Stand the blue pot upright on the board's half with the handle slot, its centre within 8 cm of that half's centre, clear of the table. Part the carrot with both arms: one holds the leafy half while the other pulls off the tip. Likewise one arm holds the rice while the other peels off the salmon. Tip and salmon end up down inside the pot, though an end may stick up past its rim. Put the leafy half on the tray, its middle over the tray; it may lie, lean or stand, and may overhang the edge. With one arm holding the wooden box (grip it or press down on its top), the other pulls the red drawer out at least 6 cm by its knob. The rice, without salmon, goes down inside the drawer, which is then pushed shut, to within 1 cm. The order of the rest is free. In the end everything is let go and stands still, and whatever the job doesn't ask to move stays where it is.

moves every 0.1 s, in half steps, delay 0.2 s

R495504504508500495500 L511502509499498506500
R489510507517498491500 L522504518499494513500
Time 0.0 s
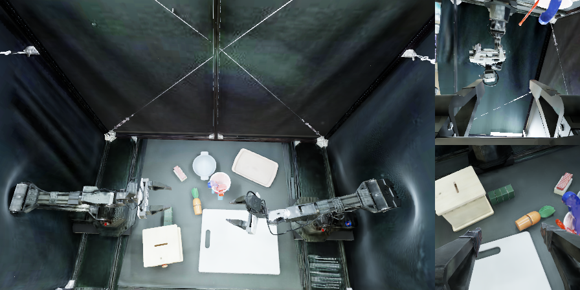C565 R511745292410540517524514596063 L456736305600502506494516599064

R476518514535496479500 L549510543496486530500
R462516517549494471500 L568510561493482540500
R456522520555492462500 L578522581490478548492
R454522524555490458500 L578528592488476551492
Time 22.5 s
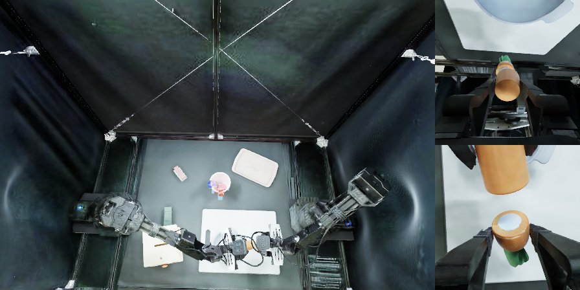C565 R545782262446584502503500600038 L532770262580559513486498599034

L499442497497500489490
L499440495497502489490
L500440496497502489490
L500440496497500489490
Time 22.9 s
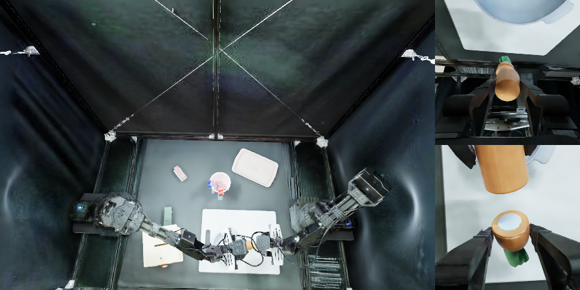C565 R545783262446584502503500600038 L531770262579560513485498599034

L499440497497500489490
L499442497497500489490
L500440496497500489490
L500440496497500489490
R501502519499504497490 L495446497505502496490
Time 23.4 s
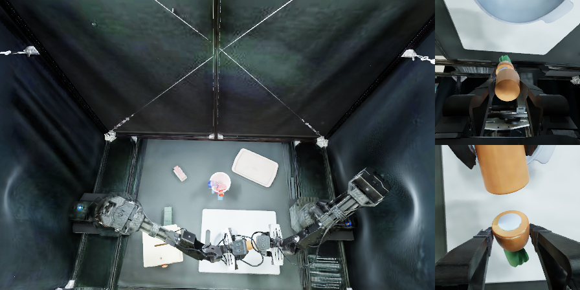C565 R545783262446584502503500600038 L531770262579559513485498599034

R501506538497506494490 L488452497510504503490
R500510583495514485490 L476460497523508520490
R502516619493520480490 L469468498532512533490
R504520646490528473490 L460480502534518548490
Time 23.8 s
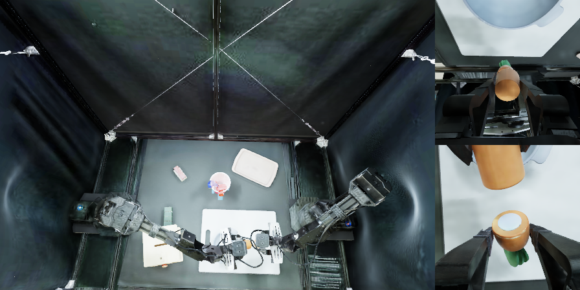C565 R545783267449586501503500600037 L529771263575564516489488599034

R508524656488530472490 L454488503532524556490
R508522660487532471490 L451486508522532562490
R504518663485534470490 L453484512514536564490
R502516666485532470490 L457482514503542562490
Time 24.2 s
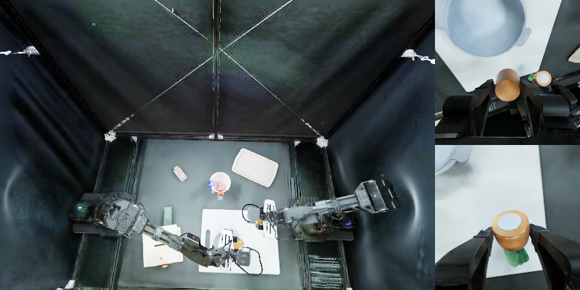C565 R545786295465594505517501599038 L520776263550584522517466592034

R501516668487532471490 L460482521495544560490
R501516668489530471490 L465486516487548553490
R501516668489528471490 L466490510482550547490
R503516669489528471490 L473508507482540534490
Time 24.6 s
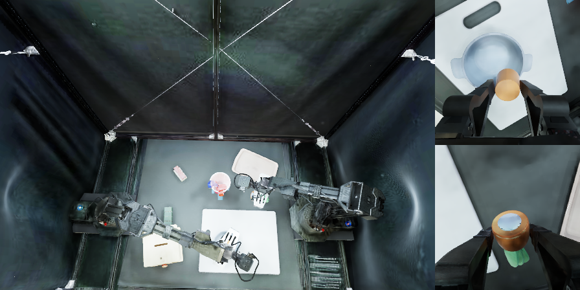C565 R545790324485599503535503594038 L511780265516598513556480580034

R503516669489526471490 L478520506485528521490
R504524646493522477490 L490534501490512506490
R504532623496516484490 L495546501495504501490
R503542578498510492490 L499542502
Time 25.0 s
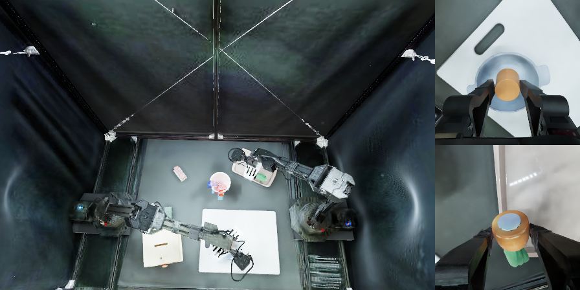C565 R545794352503600497549501587037 L507788265499600503573499568034

R501546545 L502530504
R500534521 L505510503499498495490
R499520513 L507498504499498495490
R501504510 L505484503499498495490
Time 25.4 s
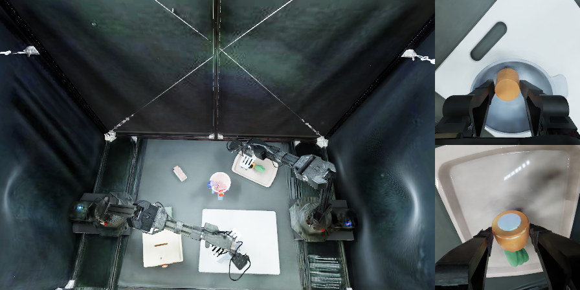C565 R546803361508600496552500585037 L506799265498600503574500567034

R503498506 L504476505499498495490
R503494506502500501514 L505472503499498495514
R503494506502500501514 L506472506499498495510
R504494505500502500511 L505472503499498495508
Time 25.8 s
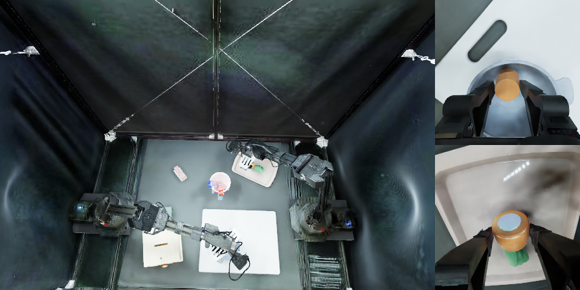C565 R545804362507600496552499585038 L506801265498600503574500567035

R503494506 L507470504499498495500
R504494505 L504470505499498495500
R500492507 L505470503499498495500
R501492505 L507472504499498495500
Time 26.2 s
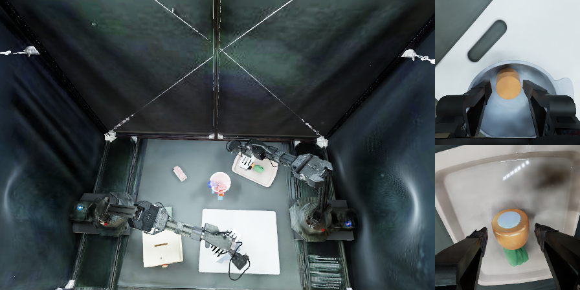C565 R546804362508600496552499585050 L506801265498600503574500567044

R501474505 L507450504498498492500
R500456507502502504500 L508430502498498492500
R486414496505498508495 L502390497499500490500
R470378487506496513495 L501352491497500489500
R446360461507490520492 L477348464502510489505
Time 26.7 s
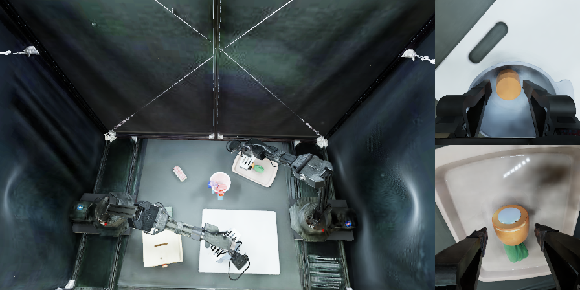C565 R546800362509600495552500585048 L505799266495600504574501567044

R424360439507484523495 L449364437507518492505
R411362422508480526492 L412398404512530495506
R408364416507478527494 L384426385516536500500
R405372414508480530491 L366450393519538504506
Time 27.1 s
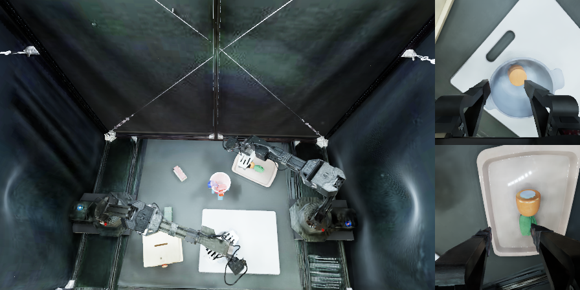C565 R535779353499600498545502589039 L497784258495599509580498560049

R402376410508480530494 L360460406520538505505
R394396400506480529492 L354474433521538503506
R388412395506480529495 L348484450521538503500
R385436391506480529492 L350496472520536505500
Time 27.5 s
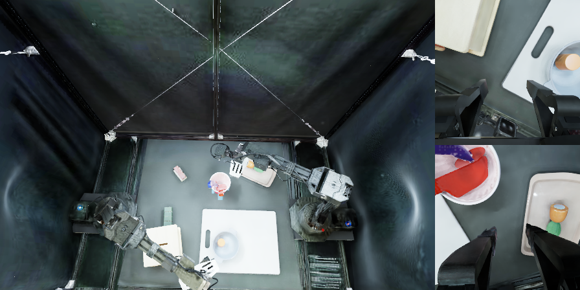C565 R518761337484599501532504595028 L473783241492597524592498539056

R380454388504480528494 L352506487519536504500
R377478386504480528491 L389502500512526503500
R375490385504480528494 L421496505507518500500
R375500385504480528492 L462486505502508497500
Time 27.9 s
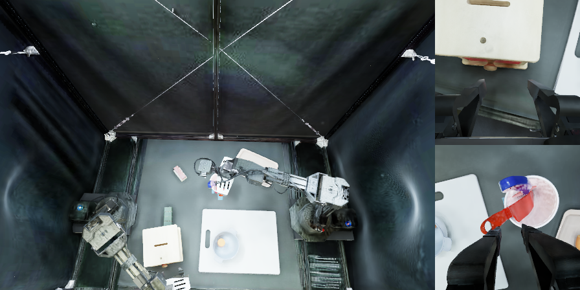C565 R498754318470595501519505598018 L447788237493592539599500517058

R377504386506480529495 L486478504
R376510388506480529494 L497474501497500494500
R378510389505480531500 L500474500496500495500
R378510389503480530492 L499472497496500495500
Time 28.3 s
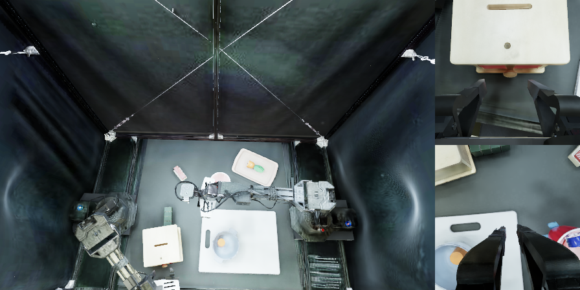C565 R477758298456590499506504600008 L443790238494591541599501514058

R378508389503482530495 L498474499496500495500
R391514401503484527500 L499474497496500495500
R406522412502486524500 L499474497496500495500
R437528445501492519500 L498474496496500495500
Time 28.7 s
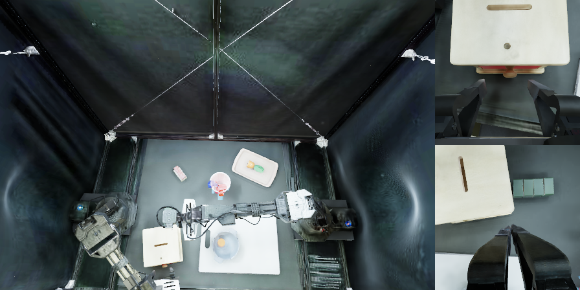C565 R456765278444583496493501600000 L443790239494591541599501514058

R463534469500496512500 L499472497496500495500
R481526489499500509500 L499474497496500495500
R490524497499500506500 L498474496496500495500
R497524498 L499474497496500495500
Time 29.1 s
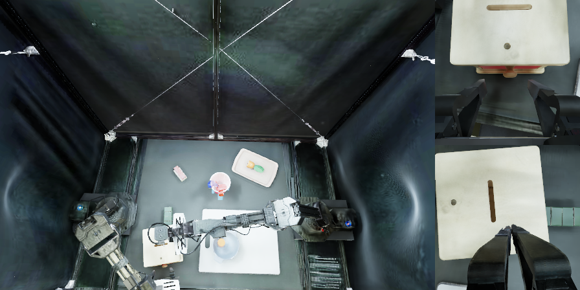C565 R448774271439579494489499599000 L443790239494591541599501514058

R498524499 L499474497496500495500
R500526500 L499474497496500495500
R500534500 L499474497496500495500
R500528500 L499474497496500495500
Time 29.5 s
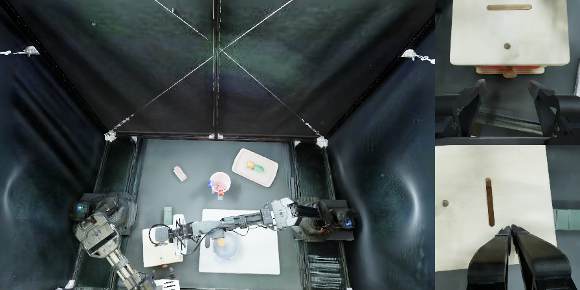C565 R447780271438579494488499599000 L443790239494591541599501514058

R506534501 L499474497496500495500
R511532502 L498474496496500495500
R512534503500502493500 L499474497496500495500
R515534502501502491500 L499472495494500494500
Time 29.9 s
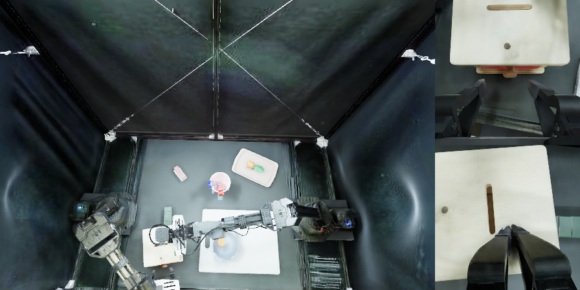C565 R445780270434575493488499599000 L443790239494591541599501514058

R515532502501502491500 L498474496496500495500
R515532502501500491500 L499474497496500495500
R515532502500500493500 L499472497496500495500
R515532502501500491500 L498474496496500495500
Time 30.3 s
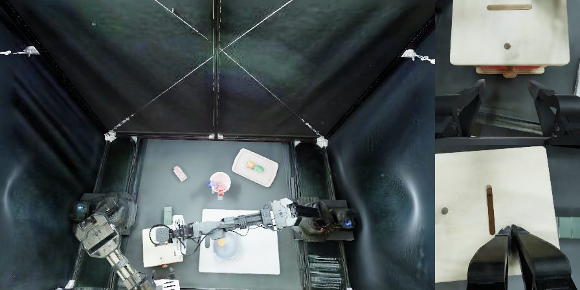C565 R445780270434575493489499599000 L443790239494591541599500514058

R514530504500502493500 L499474497496500495500
R515530502501500491500 L499474497496500495500
R515530502501500491500 L499474497496500495500
R517530503501502491500 L499474497496500495500
R517530503501502491500 L499474497496500495500
R515532502499500490500 L499474497496500495500
R515532502499500490500 L499474497496500495500
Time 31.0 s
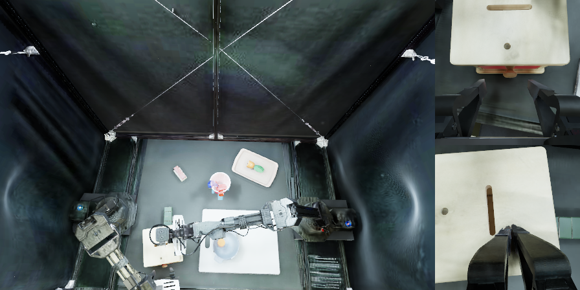C565 R445780270434575493489499599000 L443790239494591541599501514058

R515530502499500490500 L499474497496500495500
R517534503501500491500 L499474497496500495500
R517534503501500491500 L499474497496500495500
R515530502501500491500 L499474497496500495500
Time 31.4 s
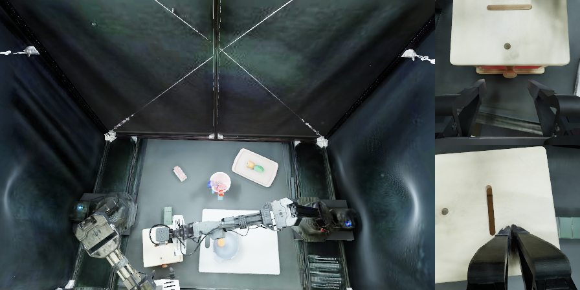C565 R445780270434575493489499599000 L443790239494591541599501514058

R515532502501500491500 L499474497496500495500
R516532505501502491500 L498474496496500495500
R515530502501500491500 L499474497496500495500
R515532502501500491500 L499474497496500495500
R515530502501500491500 L499474497496500495500
R515530502501500491500 L499474497496500495500
R515530502501500491500 L498474496496500495500
R515530502501500491500 L502482501496500495500
R515530502501500491500 L500490504
R515530502501500491500 L499506513498498496500
R515532502501500491500 L502518520500498496500
R515532502501500491500 L504524521
R515530502501500491500 L503528523501496498500
R515530502501500491500 L503518518
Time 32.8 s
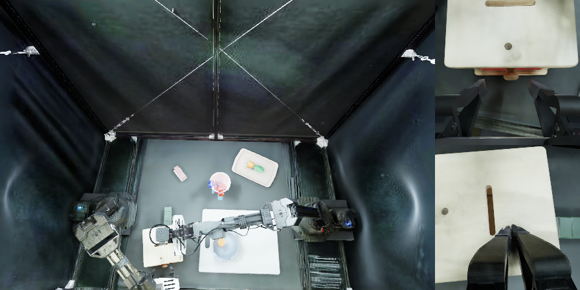C565 R445780270434575493489499599000 L442795240494591542599500513058

R515530502501500491500 L504510514
R516530505501500491500 L504498509
R515530502501500491500 L503490506
R515530502501500491500 L501486505499498497460
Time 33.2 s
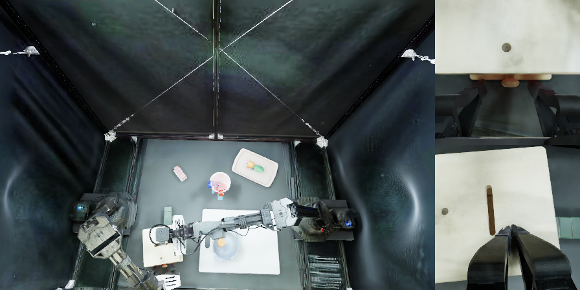C565 R445780270434575493489499599000 L442799242493590542599501514058

R515530502501500491500 L503486506499498497460
R516530505501502491500 L504486505499498497460
R515530502501500491500 L504486505499498497475
R516530500501500491500 L501486503499498497480
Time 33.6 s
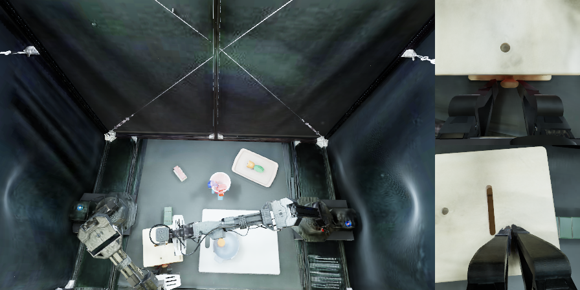C565 R445780270434575493489499599000 L443800243494591542599500514021

R516530505501500491500 L499486502498498499480
R516530505501500491500 L499486502498498499480
R515530502501500491500 L501484491
R516530505501500491500 L502482480
R516530505501500491500 L507478453498500496490
R515530502501500491500 L511474430494500494490
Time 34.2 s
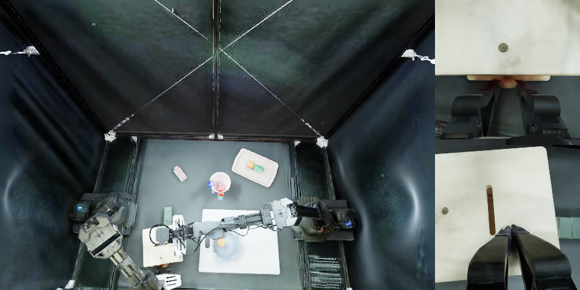C565 R445780270434575493489499599000 L443800242493590543599501514021

R515532502501500491500 L513472415494500494490
R515530502501500491500 L513470410494500494490
R515530502501500491500 L513470419494500494490
R515530502501500491500 L512470428494500494490
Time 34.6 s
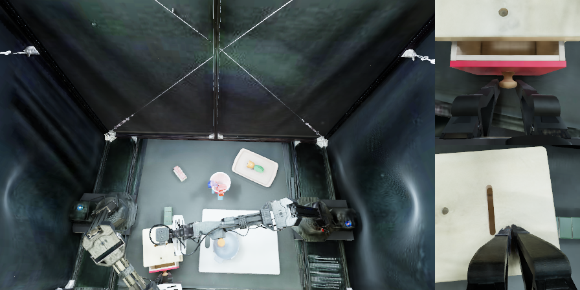C565 R445780270434575493489499599000 L444800231493590543599501514021

R518532501501500491500 L509468441494500494490
R516530505501502491500 L507468448494500494490
R515532502501500491500 L507466456494500494490
R517532503501500491500 L506466457494500494490
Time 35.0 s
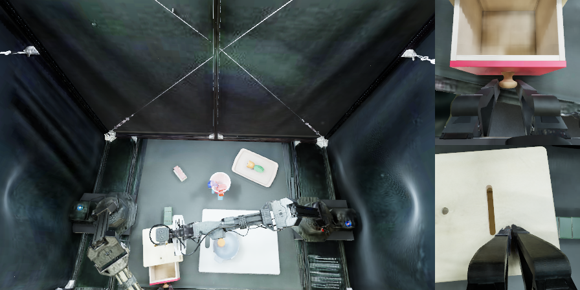C565 R445780270434575493489499599000 L445800223493590543599501514021

R517530503501500491500 L505466464494500494490
R516532505501500491500 L506466471494500494490
R517532503499502490500 L503466479494500494490
R516532505501500491500 L504466486494500494490
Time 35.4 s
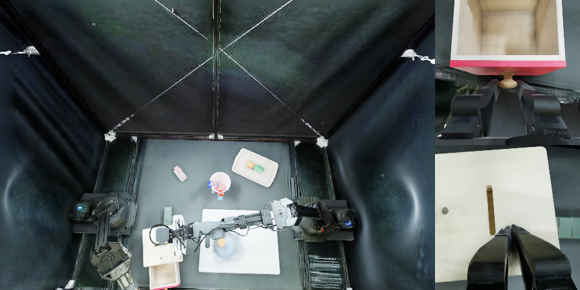C565 R445780270434575493489499599000 L446799218493590543599501514021

R515532502501500491500 L503466488494500494521
R516532505501502491500 L503466488494500494521
R517530503499502490500 L503466488494500494518
R517532503499500490500 L503468488494500494500
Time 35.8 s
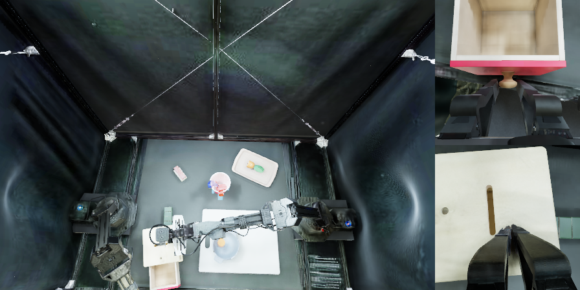C565 R445780270434575493489499599000 L446799217493590543599501515039

R517532503501500491500 L502470489494500494500
R515532502501500491500 L502470489494500494500
R515532502501500491500 L502468489494500494500
R515508502501500491514 L502458485494500494500
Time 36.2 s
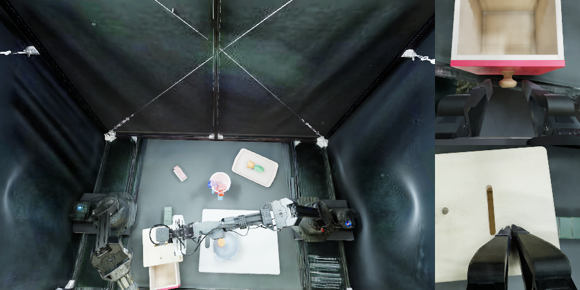C565 R445780270434575493489499599000 L446799217493590543599501515042

R515482502500500493508 L501446482494500494500
R525438501500500493510 L503412479494500494500
R530388497501500498505 L503382476492502493500
R560374489500502507511 L496360495491500492500
R586368483499504518508 L489346515487498490500
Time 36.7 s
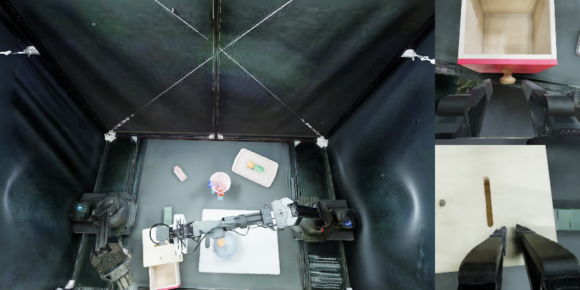C565 R449779271441580494489499599012 L447792215493590543599500515042

R627410477497504521511 L478360557479494488506
R649446476497506521507 L467386592475490488506
R662470477498506520510 L459422625471486486505
R665482479500504521507 L457446644470482485500
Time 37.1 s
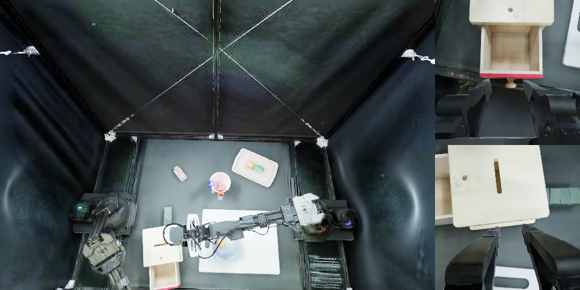C565 R468765268434575496493500600026 L443774222496593537599498516047

R667488480502504520511 L454462654468482483500
R667488480502504520508 L453474655469484486500
R666488482503502518511 L460486655470484487505
R666488482505500519508 L466494656470484487505
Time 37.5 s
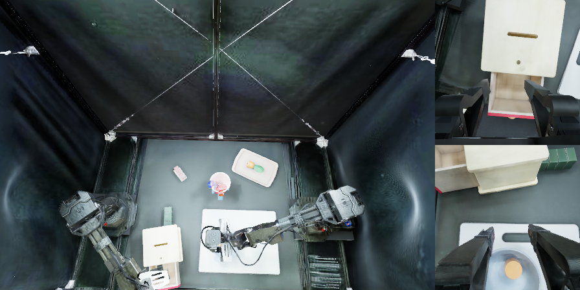C565 R497764264427568499500501600039 L435768247500598521596495526048

R661488483505500519508 L479502657471484486505
R655492485506502517500 L488510658471482486500
R619496491506502513500 L500520658470480487500
R585498497506502510500 L507526655469480486500
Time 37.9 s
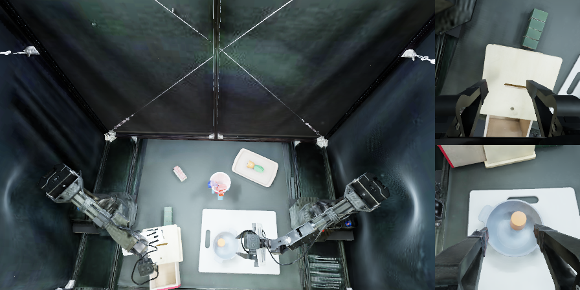C565 R526762260420560500502502600050 L432769275505600504594494534055

R544504507504502505500 L515532653469478486500
R518504508 L522534648471478486500
R505506508 L527538643470478487506
R502506508 L530542643468478488506
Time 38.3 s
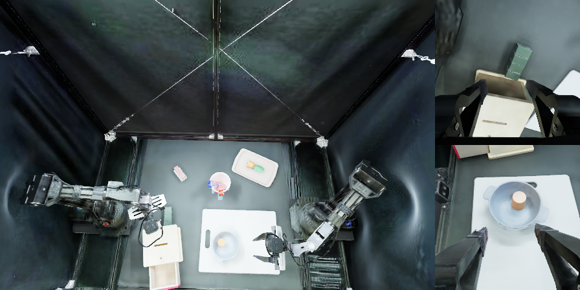C565 R536761258418557501502501600050 L435774302514598486590493543055

R502506508 L534540643469478486505
R502506508 L543532648471478483500
R502506508 L545530649471480483500
R500506507 L545530649471480483500
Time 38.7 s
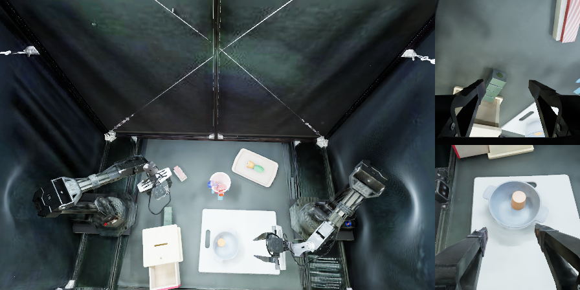C565 R536761259418557501502501600050 L440783328522593470585497553062

R501506505 L541536628476484486500
R501506505 L538540606482486487500
R500506507 L528530563492492490500
R501506505 L523518532497496494500
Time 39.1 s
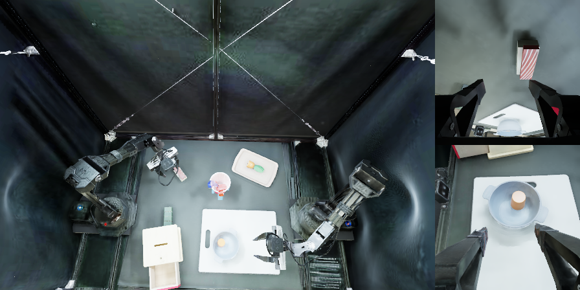C565 R536761259418557501503501600050 L446792350532585459579500561062

R500506507 L514502515501498494500
R501506505 L510492511
R501506505 L508484507
R500506507 L506484506
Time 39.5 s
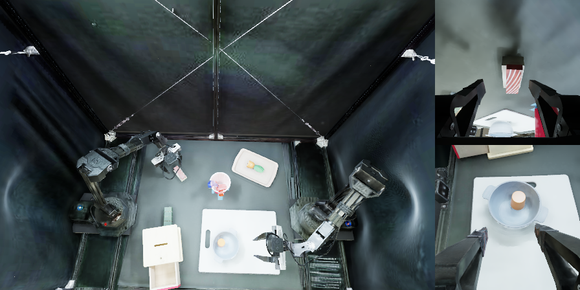C565 R536761259417556501503501600050 L448796354534584457578500562062

R500508507 L506484506
R501506505 L506482506
R501506505 L506484506
R502508508 L506482506
R500506507 L506482506
R501506505 L506482506
R501506505 L506482506
R502508508 L506484506
R500508507 L506484506
R501506505 L506482506
R501506505 L506482506
R502508508 L506482506
R500508507 L506482506
R501506505 L506482506
R501506505 L506482506
R501506505 L506482506
R502508508 L506482506
R500508507 L506482506
R501506505 L506482506
R501504505 L506482506
R501504505 L506482506
R500504504 L509490505
R500504504 L512498503
R501506505 L516514500
R501504505 L521526496500502496500
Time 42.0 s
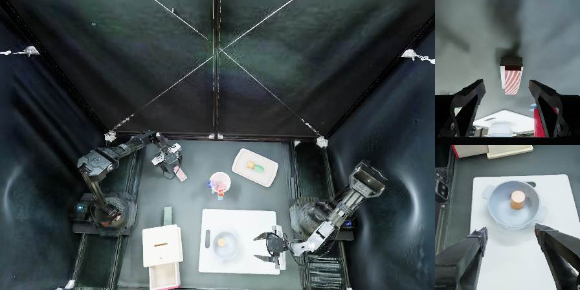C565 R536761259418556502503501600050 L449797354534584458578500563062

R501504505 L519530491
R500504504 L517528487
R501504503 L514518485
R501504503 L510510487
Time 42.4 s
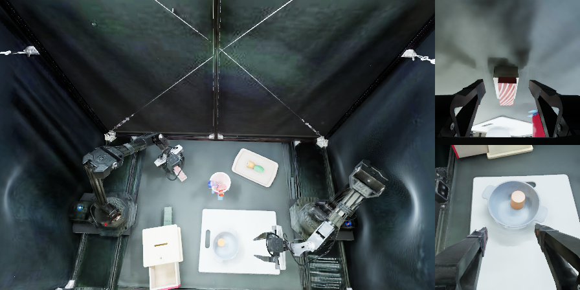C565 R536761259417556502503501600050 L451804354535584458578499563062

R501506505 L508498491
R501506505 L504492493
R500504504 L504488493499500497460
R500504504 L503488490498500499460
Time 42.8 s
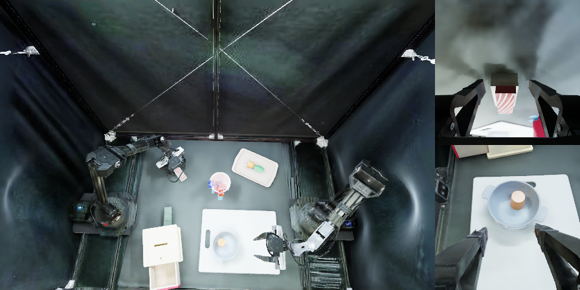C565 R536761259418556502503501600050 L452807354535584458578499563062

R501506505 L504488493498502499460
R501506505 L504488493499500497466
R500504504 L504488493499502497466
R500504504 L504488493501500498466
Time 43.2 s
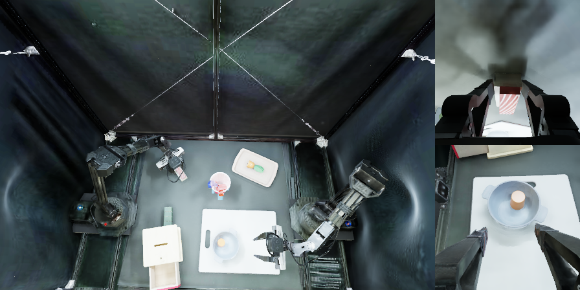C565 R536761259417556502503501600050 L452807354535584458578499563035

R500504504 L506468494
R502506504 L509450496502502497490
R501504505 L513418487505502496490
R501506503 L519392483509500496490
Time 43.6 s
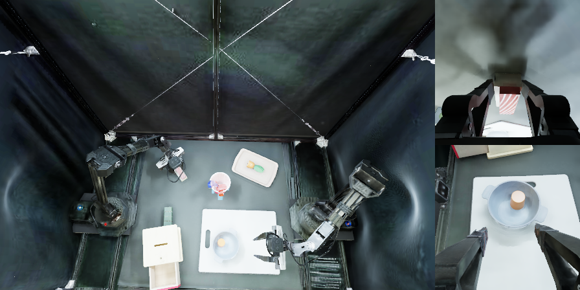C565 R536761259418556502503501600050 L452806353535583457578500563035

R500504504 L533394456518498506490
R501506503 L541408431523496516490
R501506503 L552430408531494518490
R501504503 L553450394533492519490
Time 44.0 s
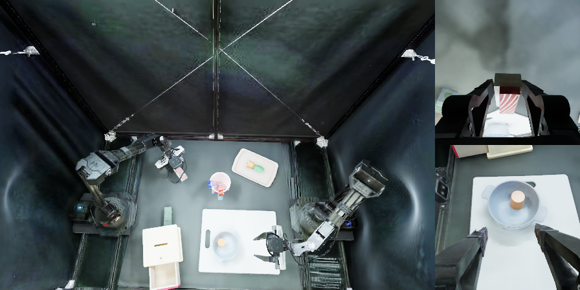C565 R536761259417556502503501600050 L455792347530588464576501565035

R502504504 L553460390534490513490
R501506505 L553464390534488506490
R501506503 L556460393532486493490
R500504504 L556460393529484487490
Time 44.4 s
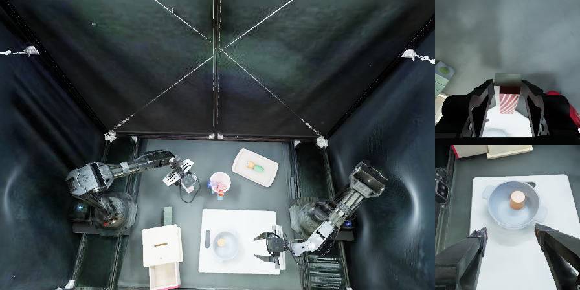C565 R536761259417556502503501600050 L465788329520597484570497571035

R501504503 L557460395524482479490
R502506504 L558458393518482473490
R501504503 L560460394511480469490
R500504504 L565460394507480465490
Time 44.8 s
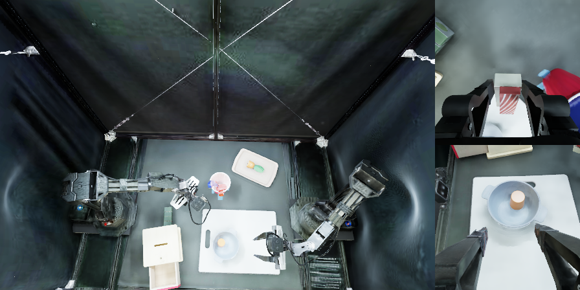C565 R536761259417556502503501600050 L474784310527596502559482579035

R501504503 L570460397500478461490
R501504503 L577458397494478459490
R501504503 L581454397486476457490
R501504503 L585450399480476456490
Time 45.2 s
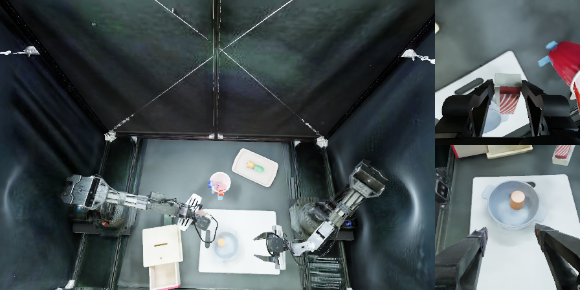C565 R536761259417556502503501600050 L484782292543590509541472587035

R500504504 L588446401471476455490
R501504503 L591442400466478455490
R501504503 L592446406463478460490
R501504503 L593448409460480462490
